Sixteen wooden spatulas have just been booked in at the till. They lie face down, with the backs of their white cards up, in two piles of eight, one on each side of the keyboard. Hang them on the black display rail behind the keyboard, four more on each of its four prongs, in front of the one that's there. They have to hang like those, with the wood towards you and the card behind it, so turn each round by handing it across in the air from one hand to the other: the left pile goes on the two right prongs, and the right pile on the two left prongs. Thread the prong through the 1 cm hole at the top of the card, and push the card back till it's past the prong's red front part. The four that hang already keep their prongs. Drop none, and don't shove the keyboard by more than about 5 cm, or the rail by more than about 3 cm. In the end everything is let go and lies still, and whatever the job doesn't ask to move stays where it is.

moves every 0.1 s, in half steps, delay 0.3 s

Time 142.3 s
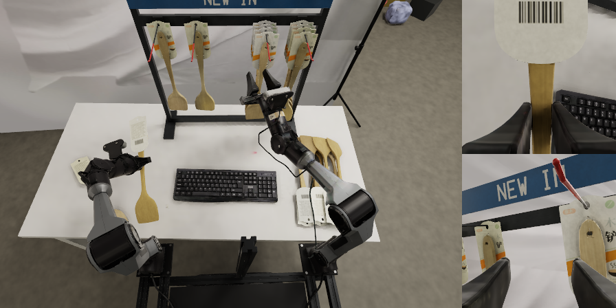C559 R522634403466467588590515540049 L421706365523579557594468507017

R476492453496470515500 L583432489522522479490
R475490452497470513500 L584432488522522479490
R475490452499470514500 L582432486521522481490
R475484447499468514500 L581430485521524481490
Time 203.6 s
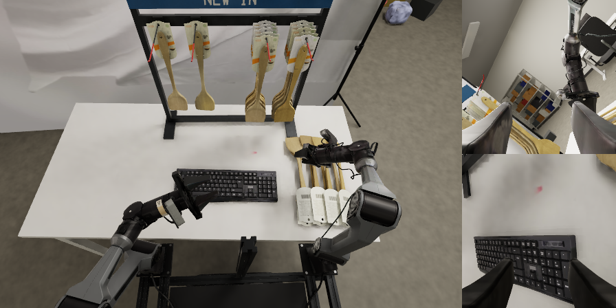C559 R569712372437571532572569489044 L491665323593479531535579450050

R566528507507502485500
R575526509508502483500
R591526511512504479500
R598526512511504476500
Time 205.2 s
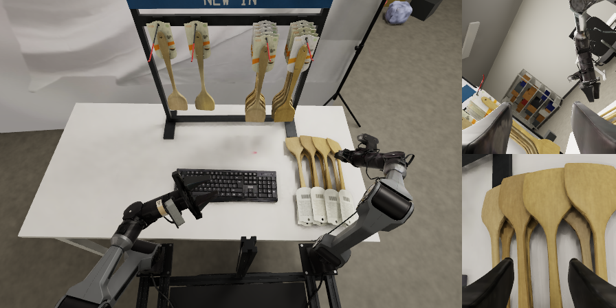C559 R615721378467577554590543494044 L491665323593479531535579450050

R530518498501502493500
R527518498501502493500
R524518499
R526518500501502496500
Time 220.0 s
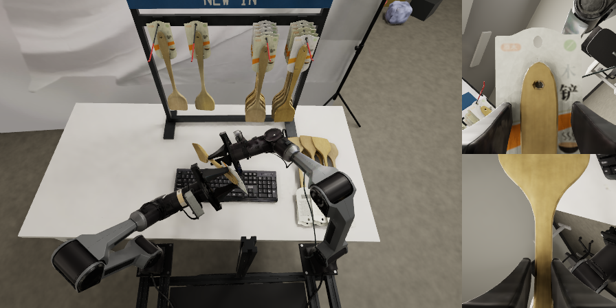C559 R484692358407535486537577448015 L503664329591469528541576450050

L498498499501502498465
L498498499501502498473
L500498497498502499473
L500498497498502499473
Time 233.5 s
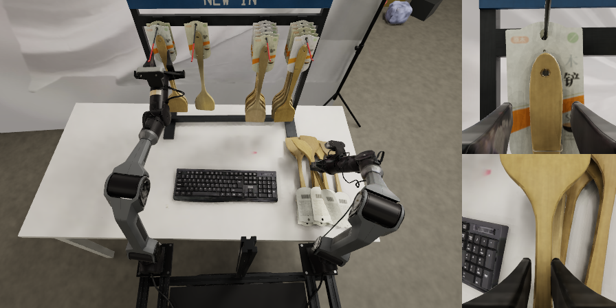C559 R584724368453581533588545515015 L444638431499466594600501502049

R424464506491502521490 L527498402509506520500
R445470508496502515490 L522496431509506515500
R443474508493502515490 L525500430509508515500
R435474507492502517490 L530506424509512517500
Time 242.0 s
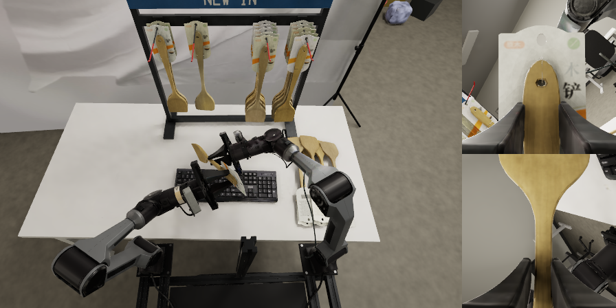C559 R484693358407535486537577448015 L503664329594475524534577446027

hold
hold
R500502500500500500540
R500502500500500500540
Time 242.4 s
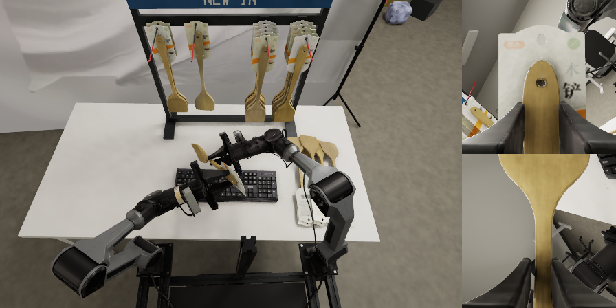C559 R484693358407535486537577448015 L503664329594475524534577446027

R500502500500500500540
R500502500500500500540
R500502500500500500540
R500502500500500500529
R501502498500500500512
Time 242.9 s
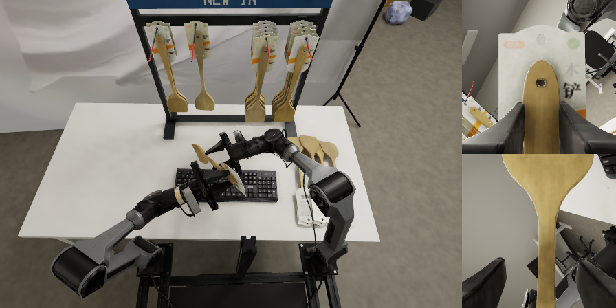C559 R484692358407534486536577448064 L503664329594475524534577446027

hold
hold
hold
hold
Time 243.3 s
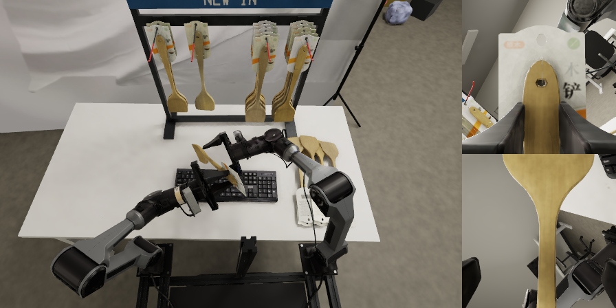C559 R484692358407534486536577448099 L503664329594475524534577446027

R509504502500500497500
R516504505502500497500
R544512499510500487500 L485490519496492492490
R571522495515498478500 L470480535493484487490
R580526492517496475500 L462476541491480483490
R584530488520494472500 L463472550487478477490
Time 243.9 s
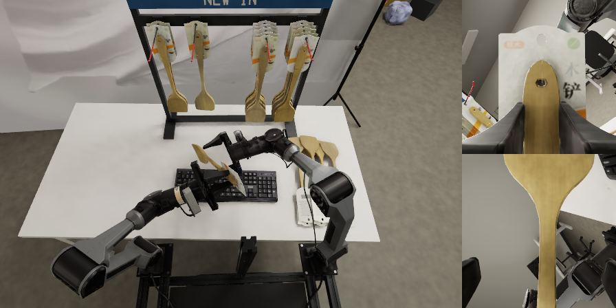C559 R485692358407535487536577448099 L503664329594475524534577446027

R586532482521494471500 L465472557484476475490
R577530480520494472500 L472474554486478476490
R579530478518494471500 L474476558487476477490
R583530479519496469500 L476478565486474479490
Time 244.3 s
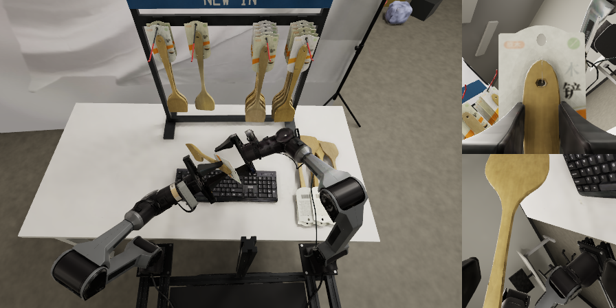C559 R497695358412547490546577456099 L498660336588468536547571447027

R579528481518496471500 L481480562487476482490
R582528481516496470500 L485478564485476480490
R586528482518496468500 L486476566486476479490
R581526482516498470500 L488478560488478480490
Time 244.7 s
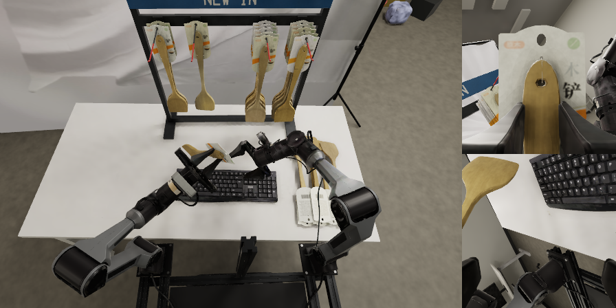C559 R509698354420560495558574466099 L493655345577459550563560451027

R583524482516498470500 L490476561486476479490
R589524481518498468500 L491474562485476480490
R584522485516498470500 L494476559487476482490
R586522484516498470500 L492476558487476482490
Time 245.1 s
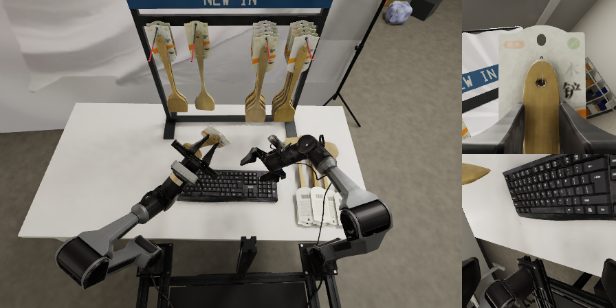C559 R522701351431572500569567474099 L490650354564455562576549457027

R589520484516498467500 L494474559485474480490
R585518486515498468500 L494476556485478483490
R587516487515498468500 L489476555484476482490
R591516485516498467500 L488476557485476480490
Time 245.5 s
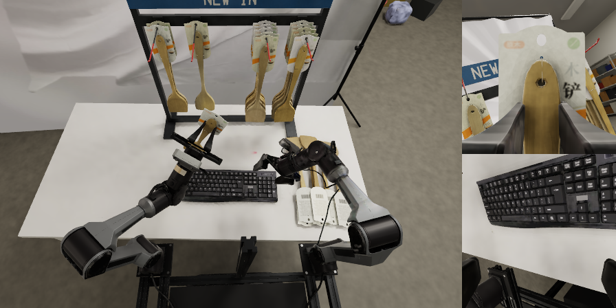C559 R535703349442581508579558481099 L488645364549452573587537466027

R585514486514498470500 L490480551487478482490
R588512486513498467500 L485482552485478483490
R591510485515498466500 L482482552484476482490
R585510486513498467500 L483484548485480483490
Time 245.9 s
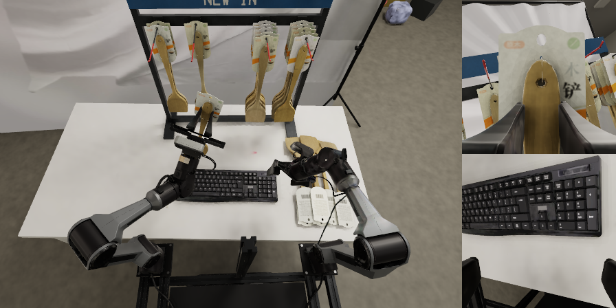C559 R548705347455588516588547487099 L485640373532454583594524477027

R588508483512498466500 L479486549487480482490
R592506484513498464500 L475488554485478480490
R584504485511498467500 L477490551487480482490
R586502482511498467500 L481496543490484490490
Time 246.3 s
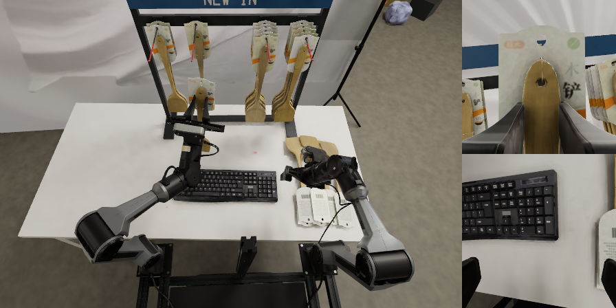C559 R561705344470592523594533492099 L480635381515457589599512490027

R585500480509500466500 L489502537495490496490
R582498481509500466500 L492504532498494499490
R558500485506500477500 L500504523
R550500489503500480500 L502504517499498502490
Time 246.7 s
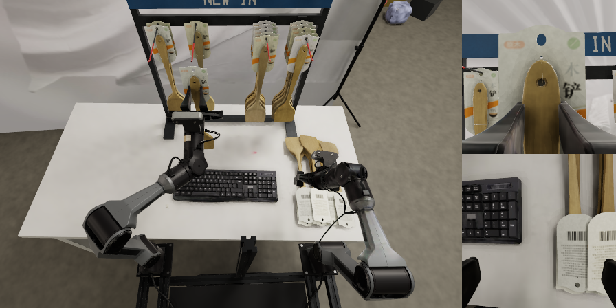C559 R573705342484594531598518495099 L476633388501462593600502500027

R544498489504500482500 L504504514
R544496489504500482500 L503504515
R542498490502502484500 L504504514
R535498492503502487500 L504504514499500502490
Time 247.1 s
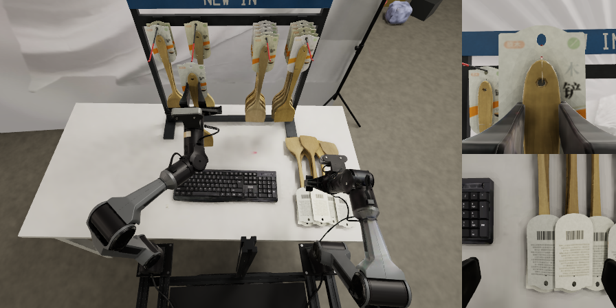C559 R582704339495594535600506496099 L475633391498462593600501503027

R529500492502502488500 L506502512
R528498494502500488500 L504502511
R528498494502502488500 L504504511499500502490
R528498494502502488500 L505504509
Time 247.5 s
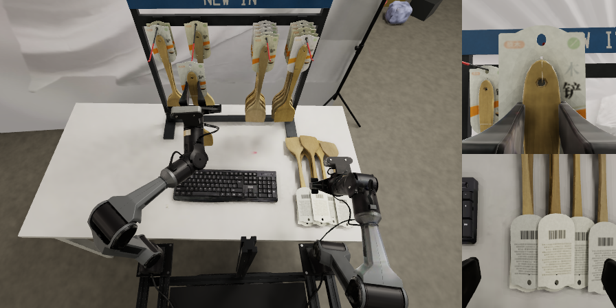C559 R587704338501593537600500496099 L475633392497463593600501504027

R524500496502502491500 L505504509
R518502499501502493500 L507504508
R513502500 L507504508
R512500502 L506504505
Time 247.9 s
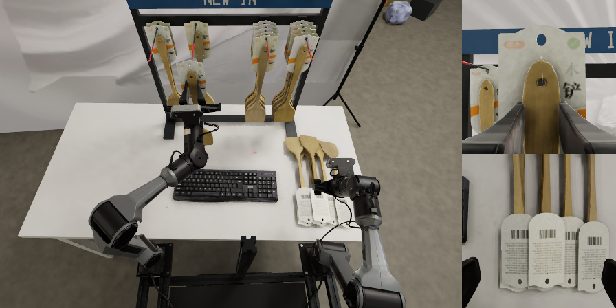C559 R589703337505592538600496497099 L474633393496463593600500504027

R510500503 L505502504
R510500503
R509500502
R506500502
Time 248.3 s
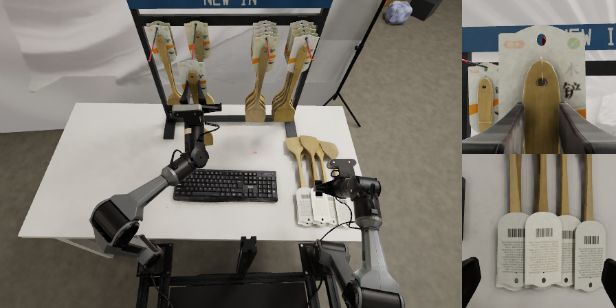C559 R590703336506592538600495497099 L475634393497464593600501504027

hold
hold
hold
hold
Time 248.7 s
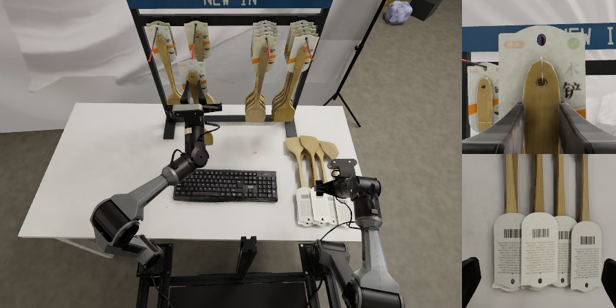C559 R591703336508592538600493497099 L475634394497464593600501504027

R503512528503500505460 L500500503500498500490
R506524556507498511460 L499500504
R506530573510496513460 L499500507
R501536582510494516477 L498500506
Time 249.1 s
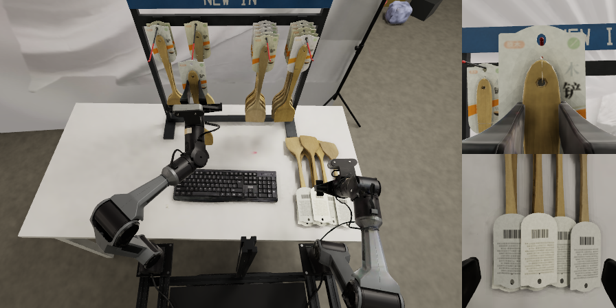C559 R592703337508592539600493496092 L475634394497464593600502504027

R501536585510496516490 L498500506
R502536584510496516500 L498500506501498498490
R502540581510496516500 L499500504
R504538582510496516500 L499500504
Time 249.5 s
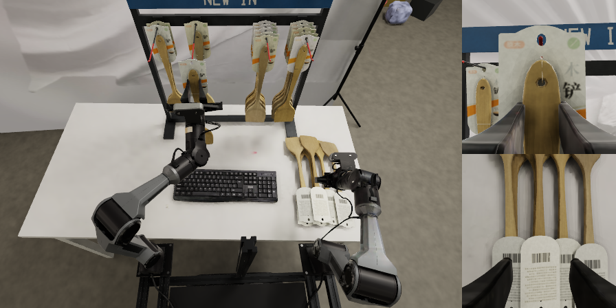C559 R593707346503590543600498496046 L475634395497463593600502504027

R502538581510496516500 L498500503
R502542581512496514500 L496500505
R502542581513498513500 L496500505500498500490
R503542579513498513500 L496502505
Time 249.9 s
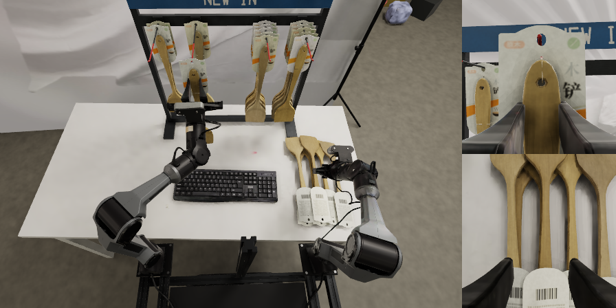C559 R594716360494588546600508498044 L475634396496463593600502505027

R503550574511498512500 L498502506
R500558567510498510500 L497504508500496500490
R498560560511498509500 L498504509
R499536543508500506500 L499502504
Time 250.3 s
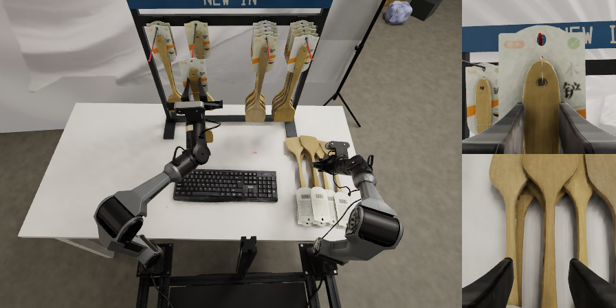C559 R594723370487586549599515500044 L475634396496463593600502505027

R498534529508500503500 L496500505
R496536518 L493500505
R493542515 L494502508
R491540508 L495502506
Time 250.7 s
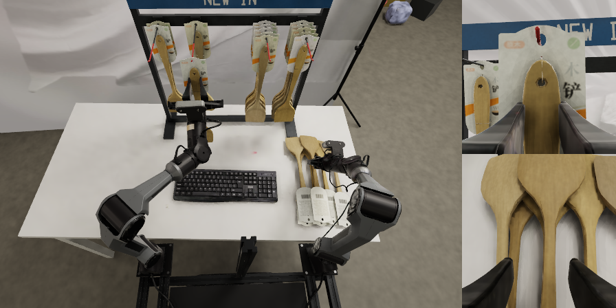C559 R594733379482583553598520501044 L476635398496464593600502506027

R489534507 L496500505
R491522505
R489520504 L496498505501498498490
R489520501 L498498506
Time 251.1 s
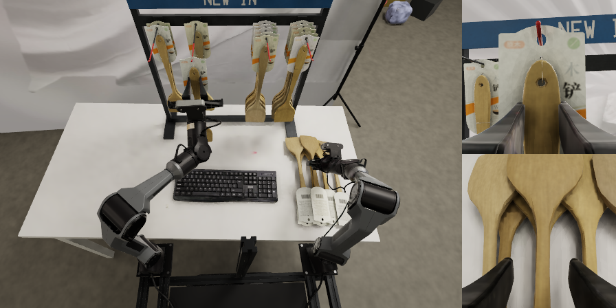C559 R595739381483582555598520500044 L475636399495464593600503507027

R489522501 L498498509501496498490
R489522501 L497498510
R488520503 L497498510
R486516502 L495498506
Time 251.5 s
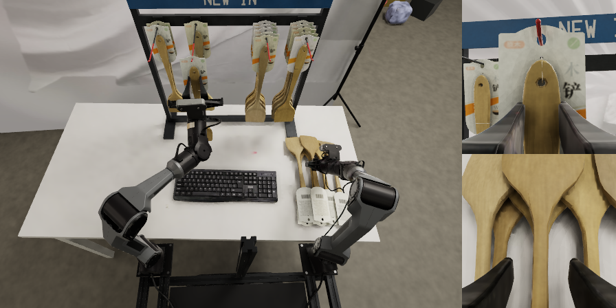C559 R595742382483582555598520500044 L475636400494464593600503507027

R487510500 L495498503
R489506501 L496498502
R490504500 L496498499
R490504500
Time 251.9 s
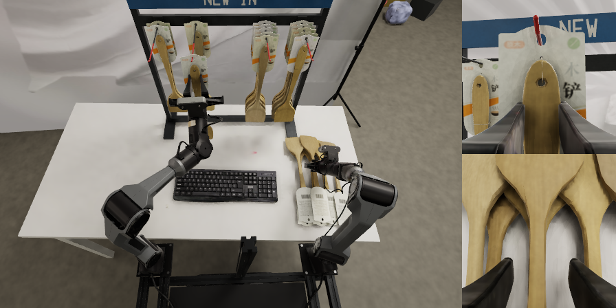C559 R595745382484582555598519500044 L475636402494463593600503508027

R490504500
R490502500
R493502499
R494500501
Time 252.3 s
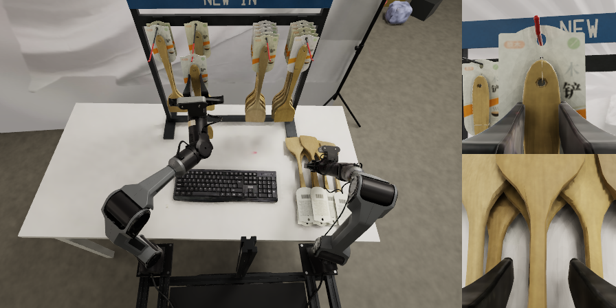C559 R595745382484582555598519500044 L475636402493463593600502508027

R496500499
R496500499
hold
hold
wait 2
